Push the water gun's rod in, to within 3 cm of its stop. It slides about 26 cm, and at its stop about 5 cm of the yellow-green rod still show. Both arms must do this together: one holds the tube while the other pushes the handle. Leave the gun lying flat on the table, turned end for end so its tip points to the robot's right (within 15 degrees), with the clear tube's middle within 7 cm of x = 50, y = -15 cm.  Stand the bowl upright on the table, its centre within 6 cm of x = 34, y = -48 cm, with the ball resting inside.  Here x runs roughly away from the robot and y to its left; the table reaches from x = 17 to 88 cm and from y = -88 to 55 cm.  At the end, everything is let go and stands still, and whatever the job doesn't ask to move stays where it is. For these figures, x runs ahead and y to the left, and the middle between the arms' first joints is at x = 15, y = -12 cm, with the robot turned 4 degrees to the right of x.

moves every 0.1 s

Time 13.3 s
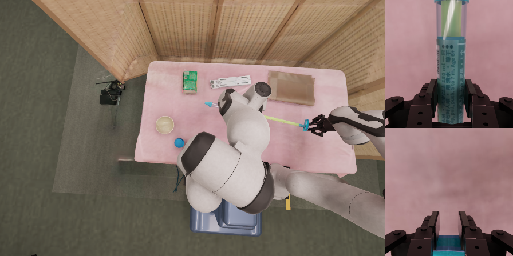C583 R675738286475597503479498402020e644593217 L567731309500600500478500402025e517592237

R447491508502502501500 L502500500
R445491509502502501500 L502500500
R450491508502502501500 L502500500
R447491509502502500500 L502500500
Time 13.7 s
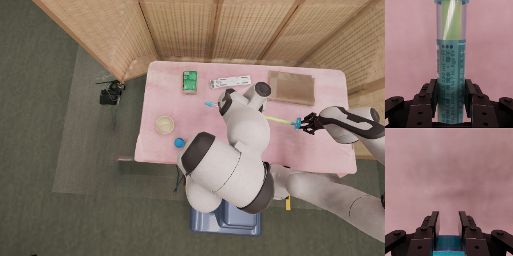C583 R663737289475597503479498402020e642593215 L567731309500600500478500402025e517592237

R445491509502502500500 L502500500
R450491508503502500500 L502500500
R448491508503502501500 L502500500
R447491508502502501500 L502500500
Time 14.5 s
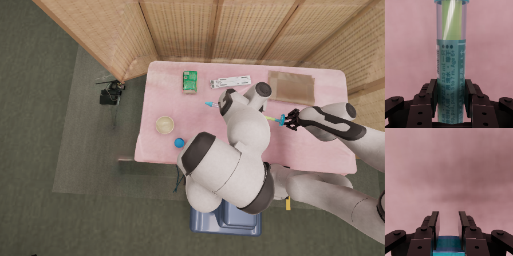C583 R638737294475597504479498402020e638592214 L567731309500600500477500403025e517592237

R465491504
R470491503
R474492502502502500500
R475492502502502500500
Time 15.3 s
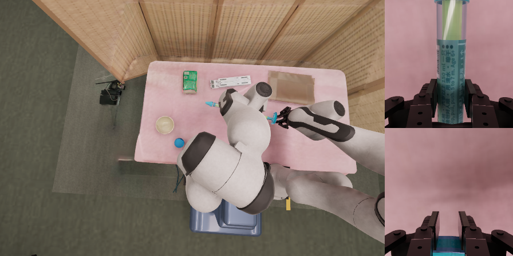C583 R627736297475597505479500402020e636592215 L568731309500600500477500403025e517592237

R481494500
R480494500
R483494499
R486495499
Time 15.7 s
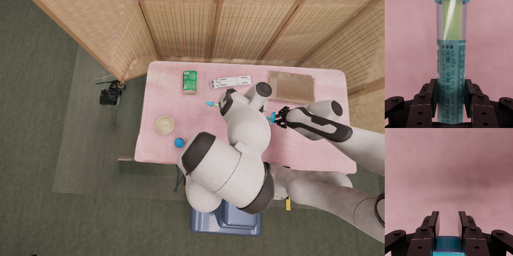C583 R625736297475597505479500402020e636592215 L568731309500600500477500403025e517592237

R488495498
R489495498
R490495498
R490495498
R490495498
R490495498
R490495498
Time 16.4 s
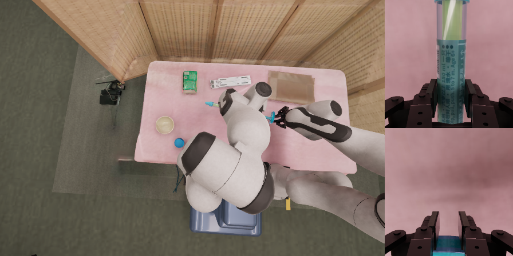C583 R624736297475597505479500402020e636592215 L568731309500600500477500403025e517592237

R491495498
R493495498
R496495498
R499496497
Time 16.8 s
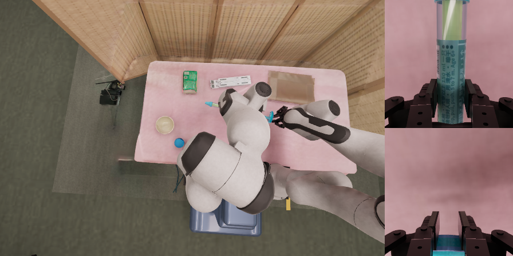C583 R622735298475597505478500402020e635592214 L567731309500600500477500403025e517592237

R500497497
R501498497
R501499497
R501500498
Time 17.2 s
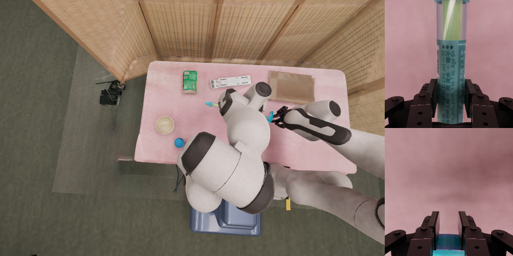C583 R622735297475597506478500403020e636592213 L567731309500600500477500403025e517592237

R501500498
R502500498
R502500498
R502500498
R502500498
R502501498
R502501498
R516498494
R531496491
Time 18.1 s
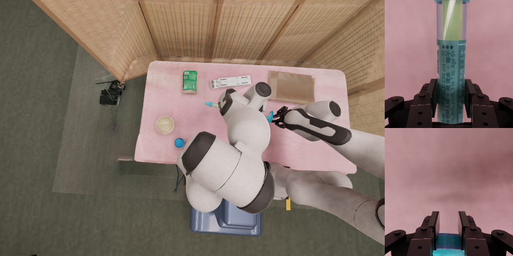C583 R622735297475597506477500403020e636592212 L567731309500600500478500403025e517592237

R540495489
R550493487 L500499500500496500490
R554491485 L500499500500491500490
R551491485 L500499500500489500490
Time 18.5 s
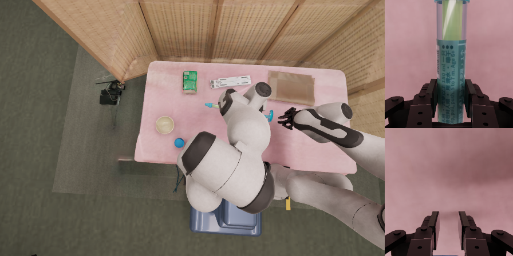C583 R634733295475597507475501403020e638592208 L568731309500600500482500402025e517592237

R551490484 L500499500500483500490
R551490483499497500500 L500499501500478500490
R548491484499497500500 L499499501500477500490
R550489484499497500500 L499499501500469500490
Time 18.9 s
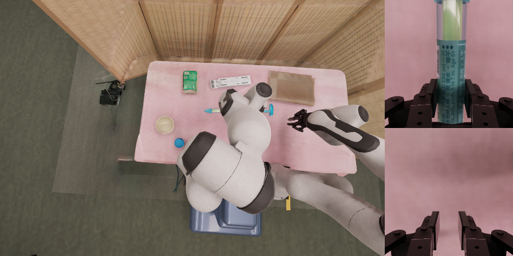C583 R646730292475596507475501403020e639593202 L568731308500600500505500400025e517592237

R552488485499497500500 L498499502500461500490
R550488486499497499500 L498499502500460500490
R552488486499497499500 L497499502500457500490
R554488485498496499500 L497500502500455500490
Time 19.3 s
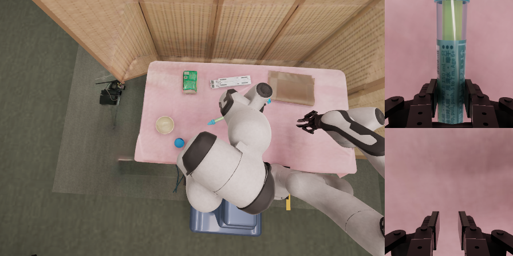C583 R658727289474596508475501403020e639593199 L568731308500600500546500411025e517592237

R551489485498496499500 L497500502500458500490
R554488484498497499500 L497500502500457500490
R556488483498497499500 L497500502500455500490
R553490483498497499500 L497500502500458500490
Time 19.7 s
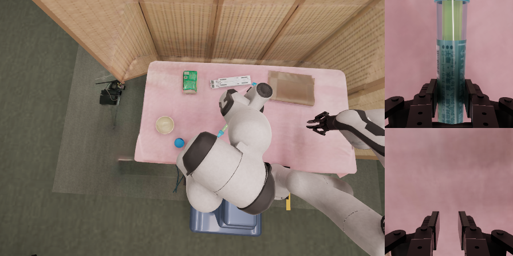C583 R670723287474596509475502403020e639593197 L568731308500600500581500441025e517592237

R555490482498497499500 L497500502500456500490
R556491481497497499500 L497500502500455500490
R554492481496496499500 L497500502500458500490
R556493480496496499500 L497500502500457500490
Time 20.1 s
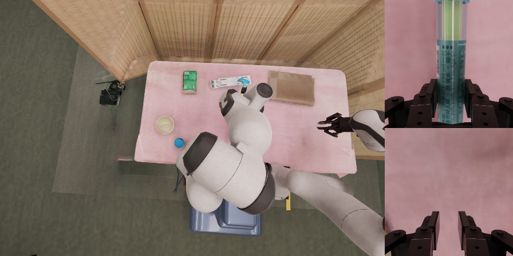C583 R682718285474596511475504403020e640593197 L568731308500600500599500484025e517592237

R559495480495496499500 L497500502500455500490
R558498480495497499500 L497500502500457500490
R560499478494497499500 L497500502500456500490
R562499477493497498500 L497500502500455500490
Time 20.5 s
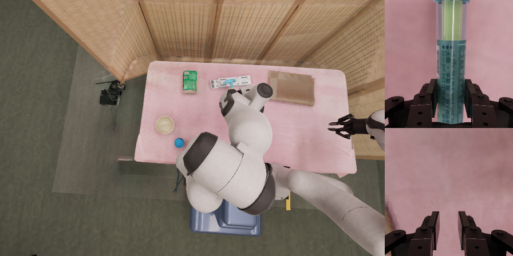C583 R694714283474596512475505403020e641593198 L568731308499600500595500530025e518592237

R558499477493496498500 L497500502500458499490
R560499477493496498500 L497500502500457499490
R561498476493496499500 L497500502500455499490
R558499476493497499500 L497500501499457499490
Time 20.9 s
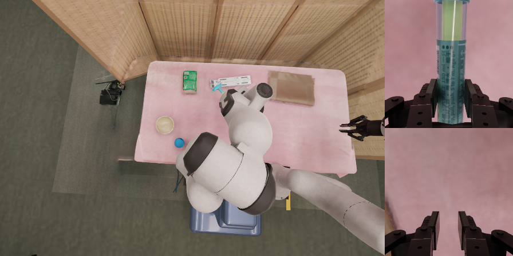C583 R706711280475596512475505403020e643593202 L568731309500600501572500569025e518592237

R546502479493497499500 L497500501499459499490
R532506483494497500500 L497500501499460499490
R521508486494497500500 L497515501499465500490
R516509487495497500500 L498530500499469500490
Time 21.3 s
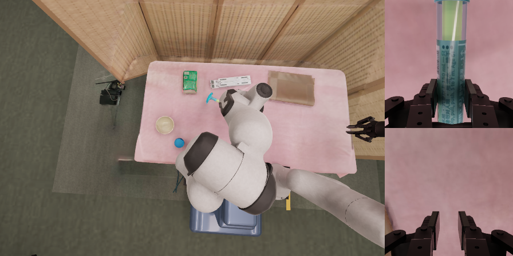C583 R712710278475596510476504403020e645593206 L568732309500600501539499592025e518592238

R514508487496497500500 L498530500499479500490
R514507488496497500500 L497539500499481500490
R514507488496498500500 L496543501499480500490
R514507488496498500500 L496533502500484500490
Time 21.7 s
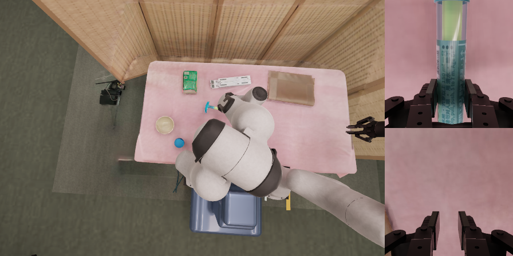C583 R712710278475596510476504403020e645593206 L569743308501600500518500598025e523595246

R514507488496498500500 L495530502500491501490
R514507488496498500500 L494526503500496501490
R514507488496498500500 L495521505
R514507488496498500500 L495518506e516508512
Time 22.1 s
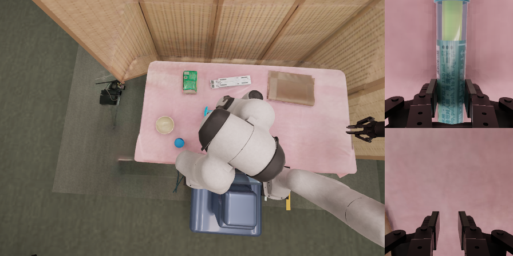C583 R713710278475596509476503403020e645593207 L568751307501600499511501599025e527598253

R514506488496498500500 L496511507501501501525e513506506
R511505491496498500500 L498505506501502501525
R508503494 L501501504501502500525
R504501497 L501499504500502500516
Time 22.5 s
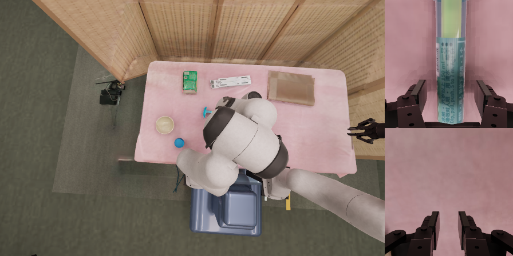C583 R716712276475597506477501403020e646593210 L568753308500600500511500599049e530599254

R502500498 L499499504
R501499498 L498500504
R501499498 L498500503
L498500503
L499500503
L499500503
L499500503
L499500503
L498485503500501500518
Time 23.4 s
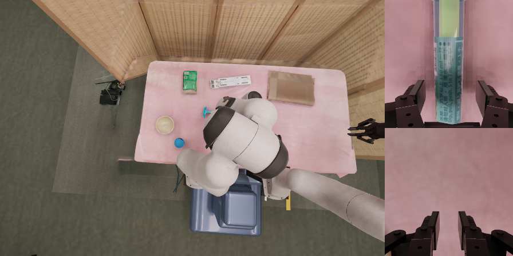C583 R716712276475597506478500402020e646593210 L568753309500600500511499599051e529599254

L499470502499501500518
L499466500499501500516
L498454498499501500520
L497450496500501500517
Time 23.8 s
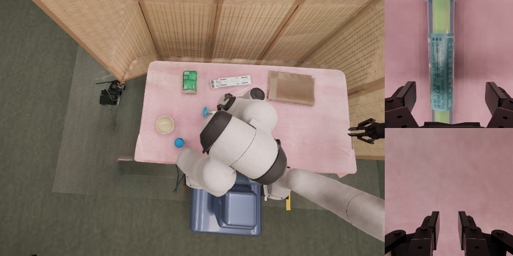C583 R716712275475597505478500402020e646593210 L569747310500600500511500599073e527597250

L496451495500501500518
L495462494500501500507
L493468493
L492474493
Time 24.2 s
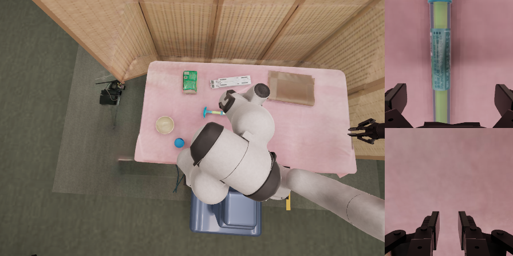C583 R716712275475597505478500402020e646593210 L570736311501600500511500599085e521593243

L492477492
L492478493
L492479493
L492480493
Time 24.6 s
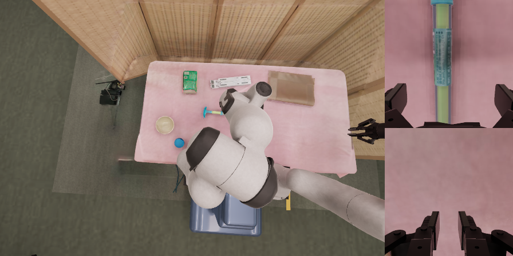C583 R716712275475597505478500402020e646593210 L569733311501600500511500599085e519592240

L492480494
L492481494
L492481494
L492484495
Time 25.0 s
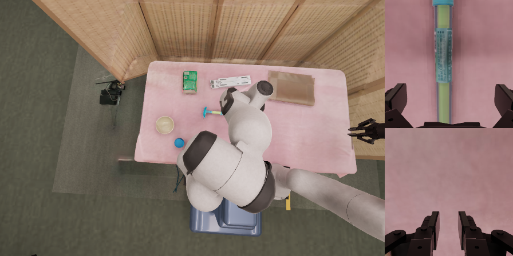C583 R716712275475597505478500402020e646593210 L569730310501600500511500599085e517592238

L492487495
L492490495
L492491495
L492492495
L492492495
L492492495
L492492495
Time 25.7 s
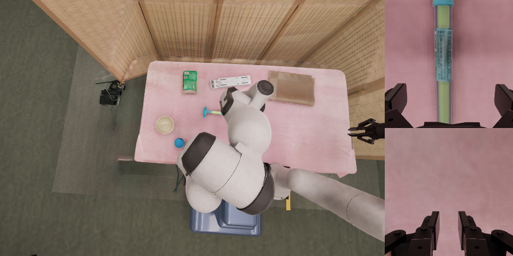C583 R716712275475597505478500402020e646593210 L569729310501600500511500599085e516592237

L492492495
L493492496
L494493496
L495496497
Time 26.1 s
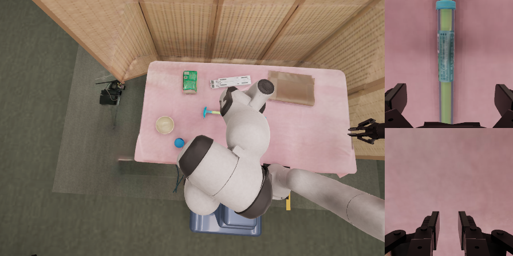C583 R716712275475597505478500402020e646593210 L568727310501600499511501599085e515591235

L496500497
L497502498
L497503499
L498503499
L498503500
L498503500
L498503500
L498503500
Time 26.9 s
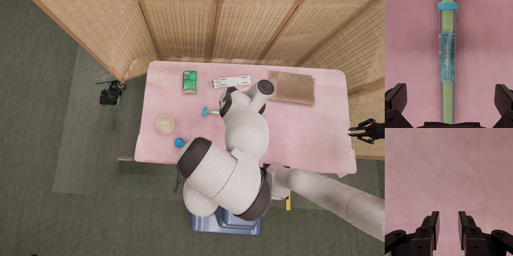C583 R716712275475597505478500402020e646593210 L568726309501600500511500599085e514591234

L498503500
L498503500
L499502500
hold
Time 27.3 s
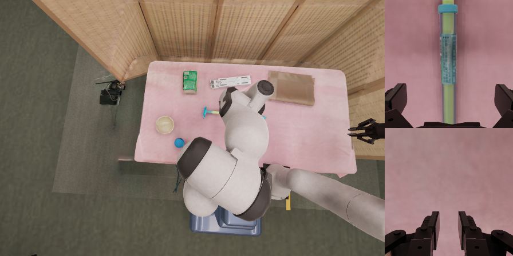C583 R716712275475597505478500402020e646593210 L567727309500600500512500599085e514591234

hold
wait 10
L498501501e501500501
L493502502499501501500e500500501
L485502505e499500501
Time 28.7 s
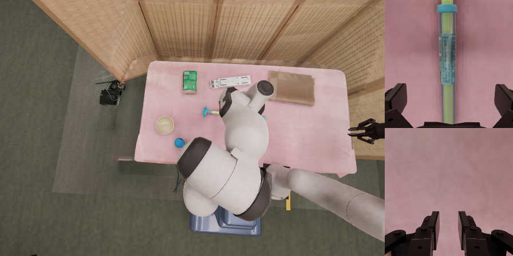C583 R716712275475597505478500402020e646593210 L567727309500600500512500599085e514591234

L475503508498503502500e498500501
L464503511496505502500e497500501
L454503512495507502500e495500500
L445503511494508502500e494500500
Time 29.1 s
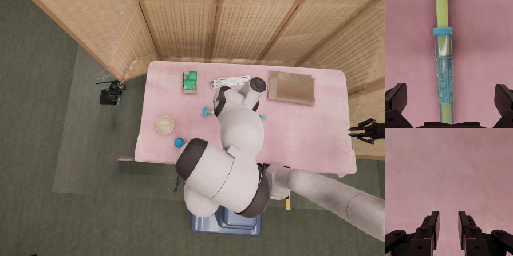C583 R716712275475597505478500402020e646593210 L558728312498600498516502599085e513591234

L438503509493509502500e493500499
L433503505492510501500e493499497
L429502501491511501500e492499496
L426500496490511499500e492499494
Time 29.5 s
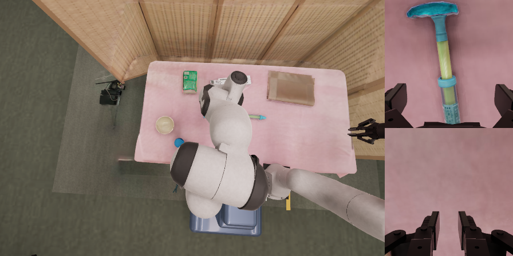C583 R716712275475597505478500402020e646593210 L538730315497600491525509596085e511591235

L425499491489512498500e492499492
L425498485489512496500e492499490
L426497479490512495500e493499488
L428497473490512493500e494499487
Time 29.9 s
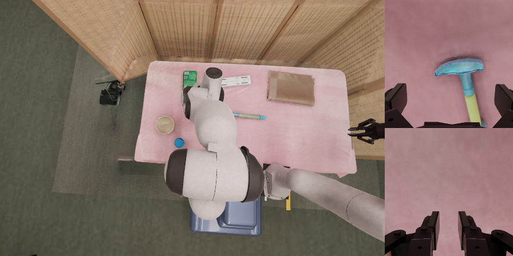C583 R716712275475597505478500402020e646593210 L514732311498598481536518591085e509591235

L431496468491512491500e495499486
L435495463491513490500e496499485
L440495460492512488500e497499485
L446494457493512487500e499499486
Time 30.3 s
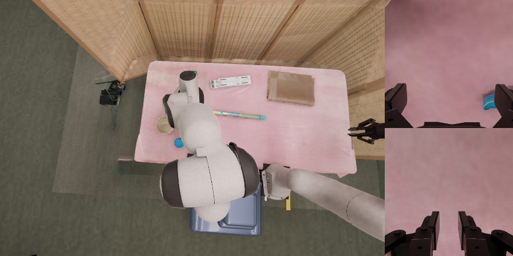C583 R716712275475597505478500402020e646593210 L493732301505596472549522585085e507591233

L451494455494511486500e500499486
L456493453495511485500e502499486
L462493453497510485500e503499487
L468493454498510485500e504499487
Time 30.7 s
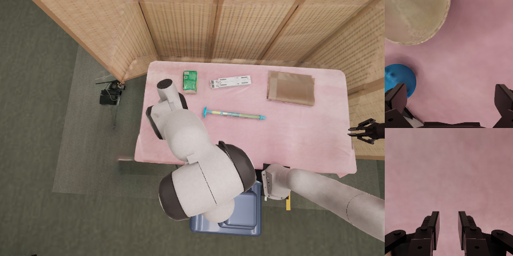C583 R716712275475597505478500402020e646593210 L478732287516593467560518578085e505591231

L474492456499509485500e505499488
L480492459500508485500e506499489
L484492462501507486500e507499490
L488492466502506488500e507499490
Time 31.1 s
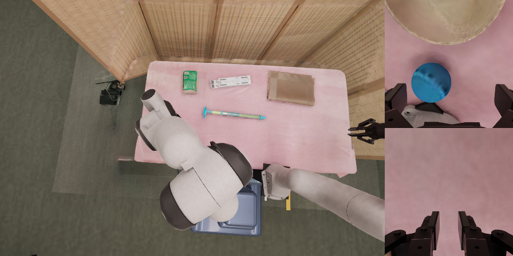C583 R716712275475597505478500402020e646593210 L470732275526590465567510574085e505591229

L492492471502506489500e508499491
L496492476503505490500e508499491
L499491482502504492500e508499492
L501492488502503494500e508499493
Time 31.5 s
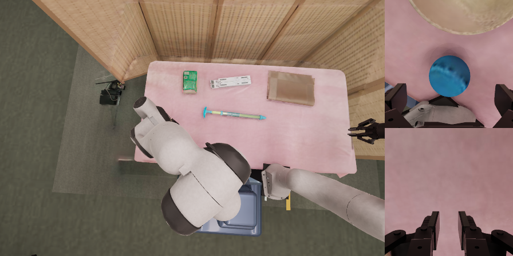C583 R716712275475597505478500402020e646593210 L467732268532588465570503571085e505591229

L503492493501502496500e508500494
L503492496501502497500
L504493498501502498500
L504493498501501498500
